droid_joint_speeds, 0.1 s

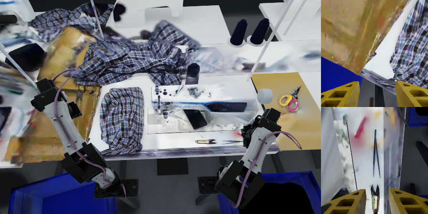R joints -41 63 52 -65 -7 50, 174 -370 141, 27 -6 -96, -96 -1 -27, 24. L joints 34 85 95 -80 1 3, 258 421 260, 28 17 -95, 51 -86 0, 40. Camera -174 21 976, 55 0 -84, -3 -100 -2

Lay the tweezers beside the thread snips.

done
